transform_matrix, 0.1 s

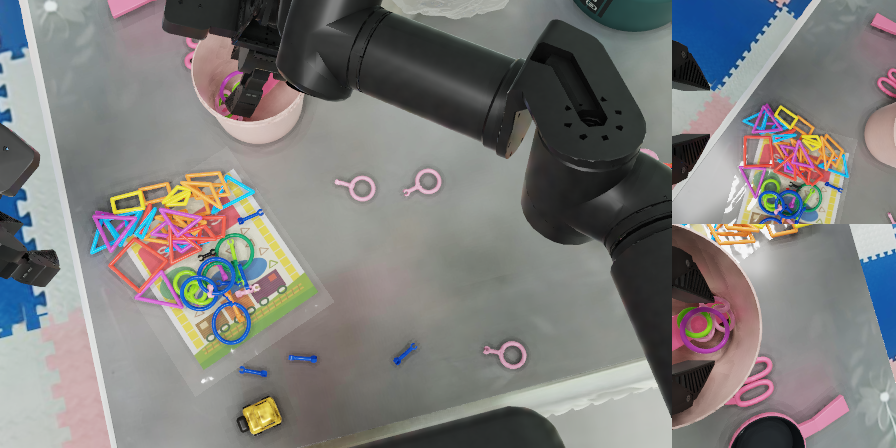R 580 43 74, 12 31 -94, 94 -34 1, 55. L 404 304 194, 17 -5 -98, -81 -58 -11, 41. Camera 154 27 1110, 20 -5 -98, -25 -97 0
right matrix: 0.321 0.939 0.121 0.580 0.886 -0.343 0.312 0.043 0.334 0.007 -0.942 0.074; gripper: 0.055
left matrix: 0.562 -0.809 0.172 0.404 -0.815 -0.577 -0.051 0.304 0.141 -0.111 -0.984 0.194; gripper: 0.041

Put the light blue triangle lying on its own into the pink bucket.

right matrix: 0.325 0.938 0.118 0.578 0.885 -0.346 0.312 0.042 0.334 0.003 -0.943 0.081; gripper: 0.056
left matrix: 0.562 -0.809 0.172 0.404 -0.815 -0.577 -0.050 0.304 0.140 -0.112 -0.984 0.194; gripper: 0.042
